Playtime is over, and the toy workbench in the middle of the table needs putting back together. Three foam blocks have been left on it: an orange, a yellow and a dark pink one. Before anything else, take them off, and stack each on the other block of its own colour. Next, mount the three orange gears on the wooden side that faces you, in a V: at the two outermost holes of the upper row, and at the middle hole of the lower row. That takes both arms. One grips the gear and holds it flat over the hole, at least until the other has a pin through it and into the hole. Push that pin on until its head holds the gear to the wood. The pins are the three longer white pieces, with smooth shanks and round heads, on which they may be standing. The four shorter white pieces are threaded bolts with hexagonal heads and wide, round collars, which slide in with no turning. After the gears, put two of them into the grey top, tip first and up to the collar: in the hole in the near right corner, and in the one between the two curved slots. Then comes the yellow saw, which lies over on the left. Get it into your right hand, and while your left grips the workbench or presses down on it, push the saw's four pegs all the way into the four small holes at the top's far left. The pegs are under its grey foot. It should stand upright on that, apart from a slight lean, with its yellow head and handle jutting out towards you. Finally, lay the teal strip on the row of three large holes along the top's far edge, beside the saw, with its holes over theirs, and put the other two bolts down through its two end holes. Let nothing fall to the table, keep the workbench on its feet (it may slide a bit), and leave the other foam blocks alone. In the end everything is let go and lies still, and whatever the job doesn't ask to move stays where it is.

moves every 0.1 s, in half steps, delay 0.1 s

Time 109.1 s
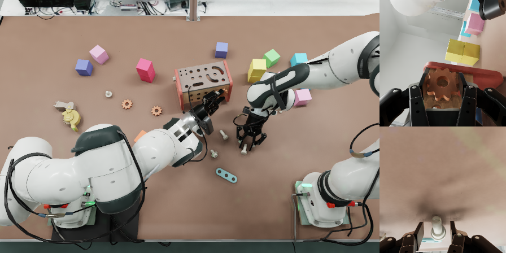C570 R558759314476568431595500468044e621611321 L533732374576492564520597489051e445641271

hold
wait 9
R508468512499498498500
R514438523
R523424513505492484500
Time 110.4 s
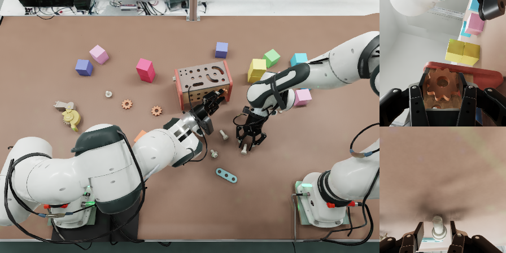C570 R557758314476568430594500467044e621609320 L533732374576492564520597489051e445641271

R532420502514486470500
R537432484523482461500
R538448469528480455500
R540462462532480456500
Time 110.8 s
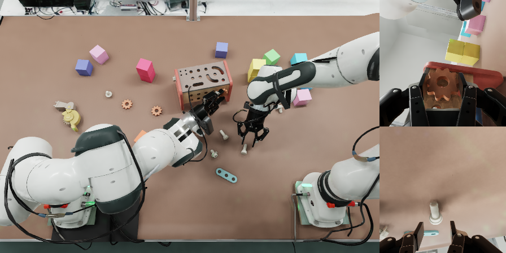C570 R560750315490574434595488472044e620604311 L533732374576492564520597489051e445641271

R541470464534482455500
R538474473540484460500
R534476483543484463500
R530478490546486468506
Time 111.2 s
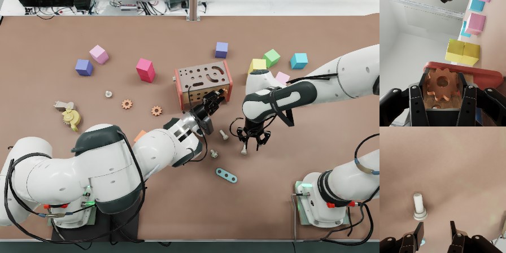C570 R564747310512584446593471477044e616598299 L533732374576492564520597489051e445641271

R525478494548486472506
R520478496551488475505
R515478499554488478500
R508478499556488484500
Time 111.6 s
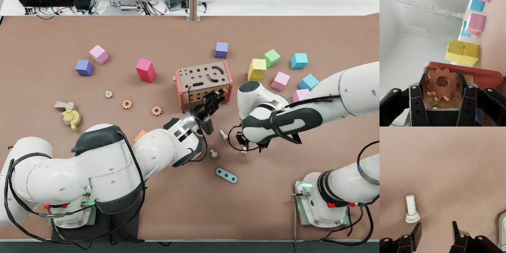C570 R566746309526590464590464475050e614595290 L533732374576492564520597489051e445641271

R502478499557488488500
R497478499557490494500
R492478501559490500500
R487480498559490506500
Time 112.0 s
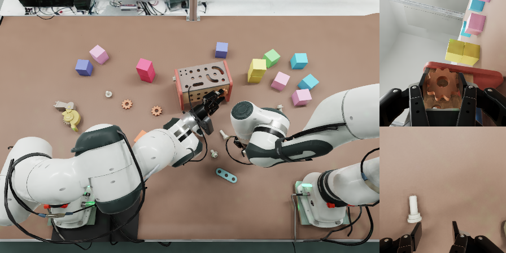C570 R563745307533594493589467469050e614593278 L533732374576492564520597489051e445641271

R482480497557490509500
R479482492555490514500
R477484493550490517500
R482486495540492514500
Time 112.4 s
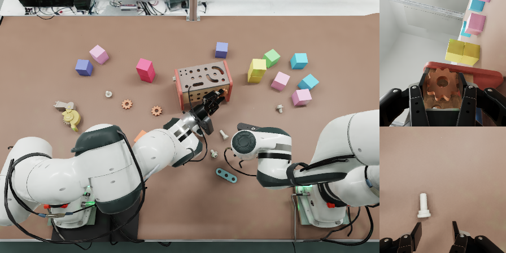C570 R559745305528595515592478466050e615592270 L533732374576492564520597489051e445641271

R487488500532492513500
R489488504527494512500
R488490508523494512500
R490492509521496512500
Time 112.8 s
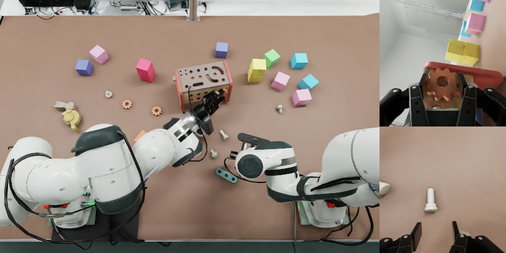C570 R556746301521593529594489467050e615592264 L533732374576492564520597489051e445641271

R490492509520496510500
R489492512520496510500
R490490514518496509500
R493490517513496508500
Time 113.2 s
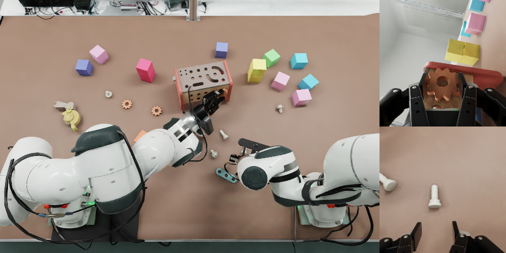C570 R554747299516592536595496468050e615593263 L533732374576492564520597489051e445641271

R498488520510498505500
R499486523509498503500e510500478
R499486523509498503500e510500480
R499486523509498503500
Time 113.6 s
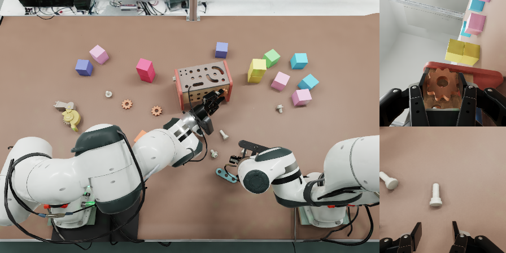C570 R554747299515592536595497468050e615593262 L533732374576492564520597489051e445641271

R499486521509498503500
R499486517507498502500
R499488511507498502500
R499492504
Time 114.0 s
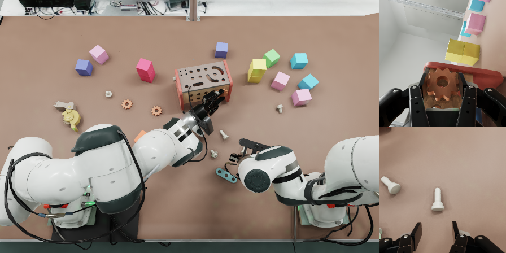C570 R554746301514591539595499469050e615593261 L533732374576492564520597489051e445641271

R500496500
hold
hold
hold
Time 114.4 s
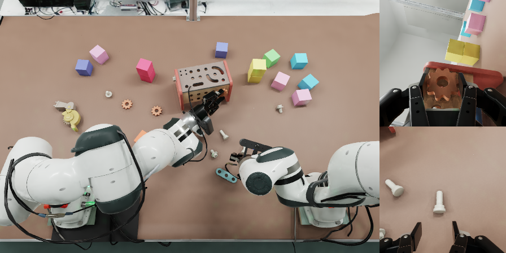C570 R554745302513590541595500470050e616593259 L533732374576492564520597489051e445641271

R499504498
R499504498
R499504498
R499504498
R499504498
R499504498
R499504498
R499504498
R499504498
R499504496
R499504496
R499504496
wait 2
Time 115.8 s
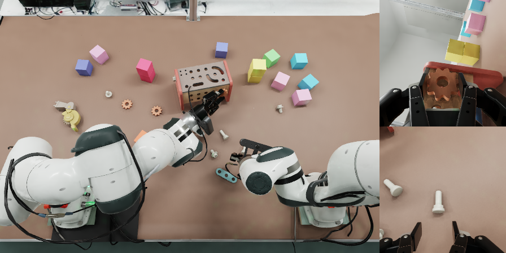C570 R555745302513590540595500469050e616593260 L533732374576492564520597489051e445641271

R496498499
R498508507
R502518512
R505530515
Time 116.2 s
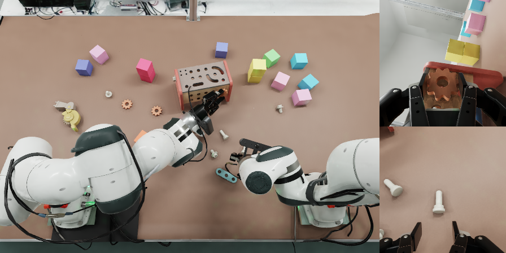C570 R554746303513590542595501470050e615593263 L533732374576492564520597489051e445641271

R508540512
R504540505493504498500
R503536501493506498500
R499532498493504498500
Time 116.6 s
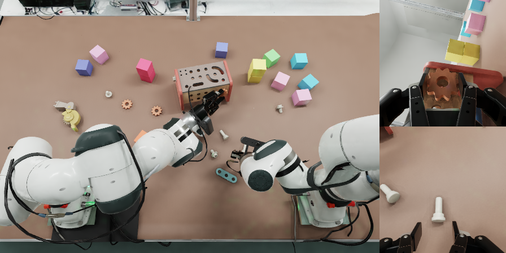C570 R556751306512590542595501470050e612594276 L533732374576492564520597489051e445641271

R500530500495502497500
R504528505
R507526508
R506522504
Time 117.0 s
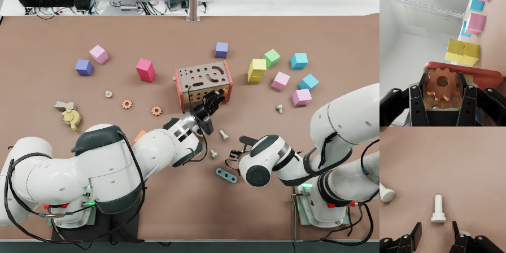C570 R556755307512591539595501469050e611596289 L533732374576492564520597489051e445641271

R505520503
R505518503
R503514503e481508506
R503510501e481506500
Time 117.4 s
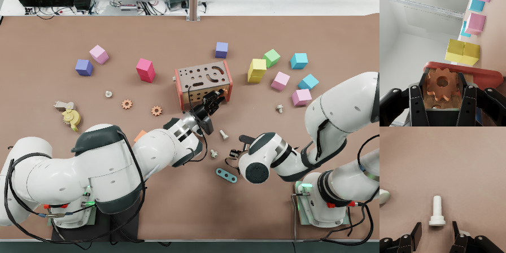C570 R556758308512592538595500468050e610599297 L533732374576492564520597489051e445641271

R503506501505498496500
R500502500506498498500
R503502501506498498500
R503502503
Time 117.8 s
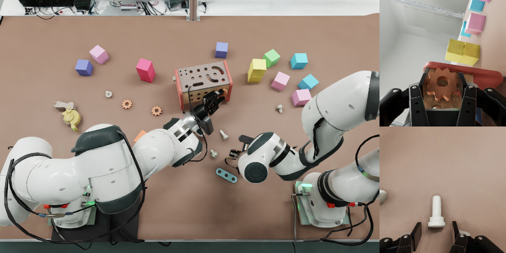C570 R556760308513592538595500468050e609600298 L533732374576492564520597489051e445641271

hold
hold
hold
R501498497505498496500
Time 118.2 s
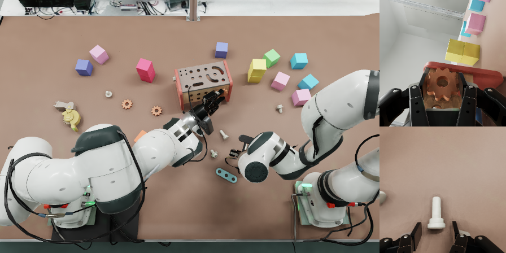C570 R557760309513592538595500468050e609600299 L533732374576492564520597489051e445641271

hold
hold
hold
R503500501500502500460
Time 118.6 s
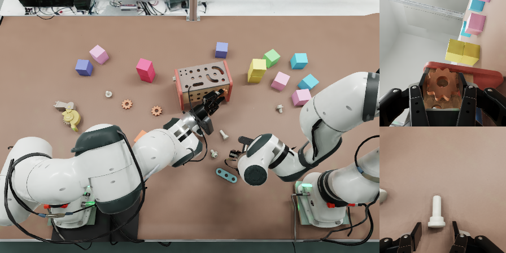C570 R556760308513591540595500469050e608600298 L533732374576492564520597489051e445641271

R503500503500502500460
R503500501500502500460
R502500499500500500468
R502500499500500500475
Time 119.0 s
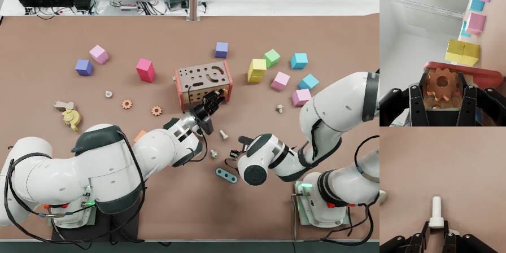C570 R557760309513591540595500469025e608600298 L533732374576492564520597489051e445641271

R502500499500500500475
R502500499500500500475
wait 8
R497468505
R495436512501496502490
R480414542502488508490
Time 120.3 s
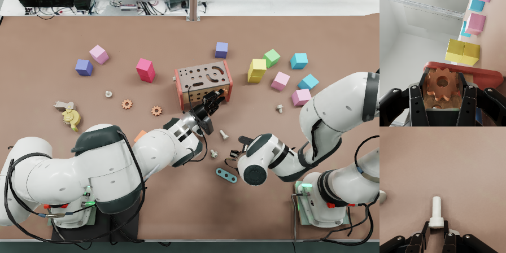C570 R556759307514592537594499467025e609599294 L533732374576492564520597489051e445641271

R471400585510476511490
R474410614519472513490
R478426619521470512490
R476444607516472512490
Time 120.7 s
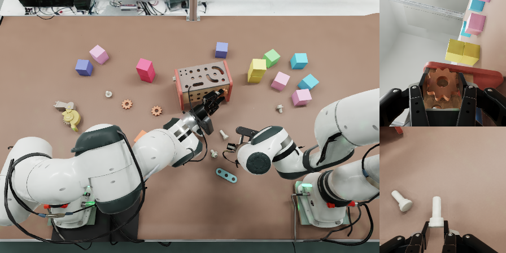C570 R550747318504591541597507476025e613594281 L533732374576492564520597489051e445641271

R471458600513472513490
R464466598510472511490
R457466600508472512490
R449468596509474514490
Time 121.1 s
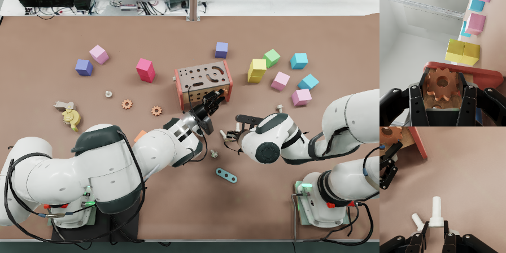C570 R547742330494588547599512489025e615593278 L533732374576492564520597489051e445641271

R444472592507476515490
R446478585505478515490
R456486565502482512490
R462490557499486511490
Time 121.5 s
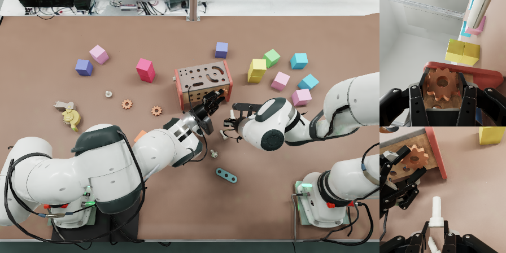C570 R540737344483584552598519503025e616594286 L533732374576492564520597489051e445641271

R465490549501486510490
R467488547501488510490
R470488543502490508490
R475490540501490508490
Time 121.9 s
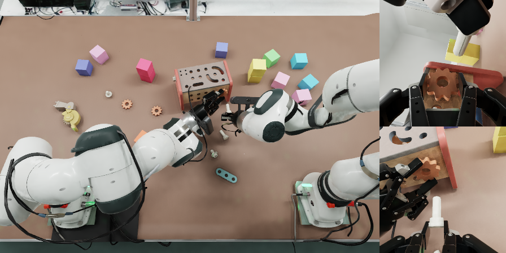C570 R537736350477582552597522508025e617595292 L533732374576492564520597489051e445641271

R479490534502492506490
R483492531500492506490
R484492528500494506490
R484492528500494506490
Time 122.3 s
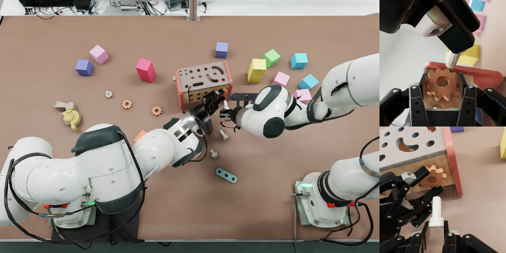C570 R535735353475581552597523511025e618596294 L533732374576492564520597489051e445641271

R484492528500494506490
R487494523499494504490
R490494520
R492496515
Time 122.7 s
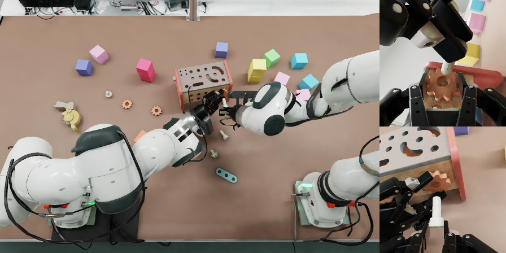C570 R534735355473581552596524513025e618596296 L533732374576492564520597489051e445641271

R494496513
R494496513
R494496513
R495496512
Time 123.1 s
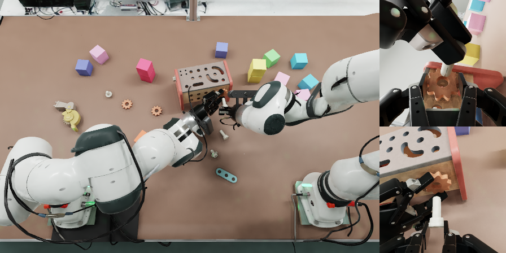C570 R533734356472580552596525514025e619597297 L533732374576492564520597489051e445641271

R497500509
R497502505
hold
hold
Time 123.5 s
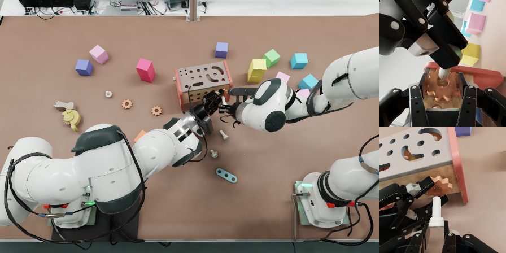C570 R533734357471581551596526514025e619597298 L533732374576492564520597489051e445641271

hold
hold
hold
hold
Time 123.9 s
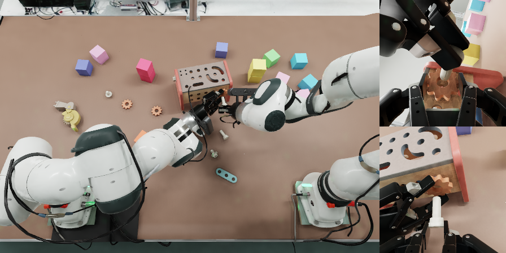C570 R533735357471581551596526514025e619597299 L533732374576492564520597489051e445641271

hold
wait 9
R501496508 L499498503
R499496515 L499498503501498502490
R498494520501500502490 L497496505
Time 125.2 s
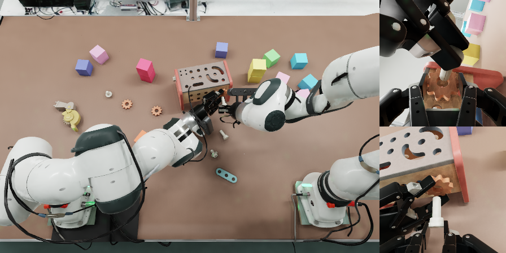C570 R533734357471581551596526515025e619597299 L533732374576492564520597489051e445641271

R500496519 L497496505e504508480
R502500518 L499496509e505510477
R505504515 L497498511499496504490
R505506515 L499504511
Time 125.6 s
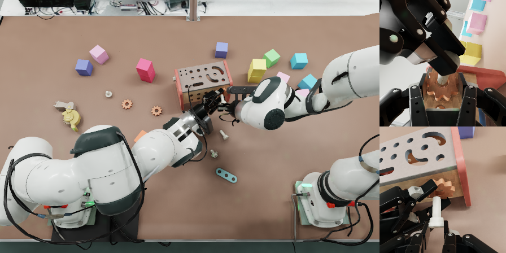C570 R532733359470580552595526515025e619597299 L533731374576492564519598490051e445640270

R505508515 L497508511
R502508514 L497508511e510524478
R502510514 L498508513e510528474
R502510512 L498508513
